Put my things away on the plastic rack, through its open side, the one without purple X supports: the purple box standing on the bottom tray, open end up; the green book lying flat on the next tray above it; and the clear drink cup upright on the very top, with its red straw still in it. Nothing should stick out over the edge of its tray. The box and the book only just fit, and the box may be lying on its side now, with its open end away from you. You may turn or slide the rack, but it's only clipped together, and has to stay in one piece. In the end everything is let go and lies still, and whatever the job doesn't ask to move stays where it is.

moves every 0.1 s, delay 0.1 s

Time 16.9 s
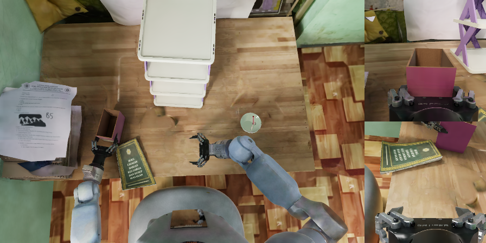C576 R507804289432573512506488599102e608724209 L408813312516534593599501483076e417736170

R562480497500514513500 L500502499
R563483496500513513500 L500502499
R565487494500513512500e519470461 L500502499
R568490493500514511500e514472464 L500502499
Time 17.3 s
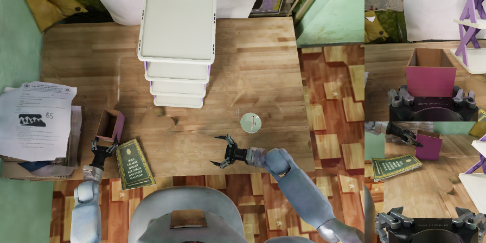C576 R532795289423557528527490596102e619711193 L408813312516534593599501483076e417736169

R568490491499514511500 L500492499
R569491491499513511500 L500481499
R564492492499512511500 L499474500
R561494492499512510500 L499474503
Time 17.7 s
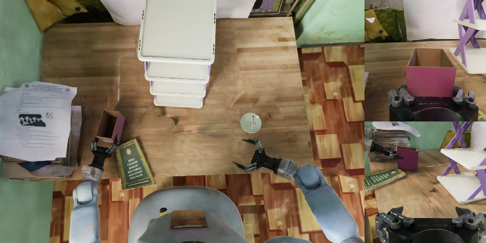C576 R557788286420541543546496589102e623702183 L408808311516535592598501483076e417735167

R546496494500509507500e495499483 L499484502
R534499494499506504500e493505486 L499491502
R516498498500504503500 L499496502
R506501499 L499496502
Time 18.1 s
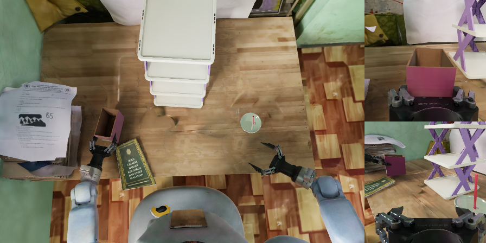C576 R571787284421535551554500584102e622701178 L408805311516535592598501483076e416734165

L499496502
L499496502
L499496502
L499496502
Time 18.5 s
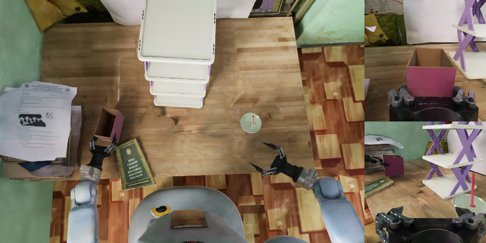C576 R571787284421535551555500584102e622701177 L408805311516535592598501483076e416734165

L499497501
L499498501
hold
hold
